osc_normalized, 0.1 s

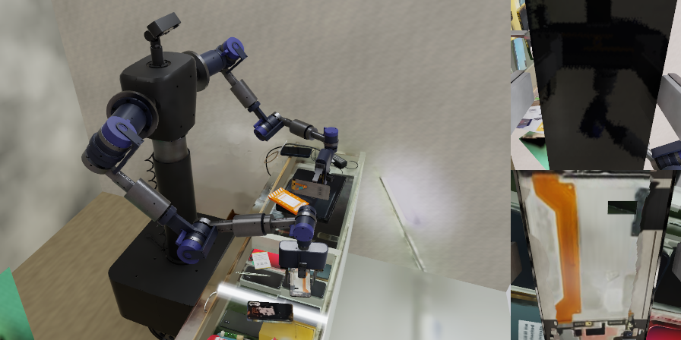R 599 -292 17, 0 0 -100, -97 -26 0, 85. L 567 1 209, 0 -100 0, -1 0 100, 70. Camera 775 -1243 1141, -28 78 -56, 94 34 0

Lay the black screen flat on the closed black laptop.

[0.000, 0.001, 0.036, 0.000, 0.000, 0.000, -0.87, 0.000, 0.000, 0.000, 0.000, 0.000, 0.000, -0.30]
